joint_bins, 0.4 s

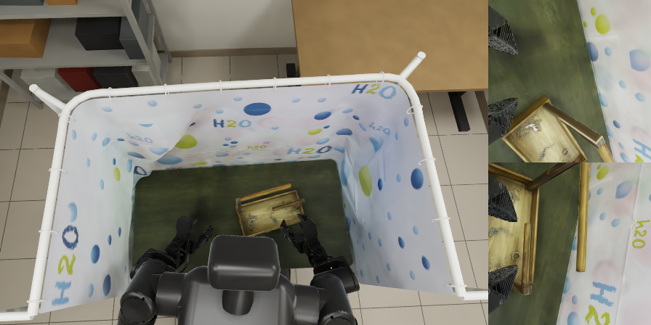R joints 48 -24 -3 -151 -13 49 8, 279 -185 237, 66 31 -68, 42 -91 0, 56. L joints 52 15 1 -153 15 56 -2, 234 165 203, 59 -26 -76, -27 -96 12, 57. Camera 71 -1 1506, 32 2 -95, 8 -100 1

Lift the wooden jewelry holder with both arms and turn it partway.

84 106 136 124 116 173 146 150 97 137 118 127 158 169 137 151
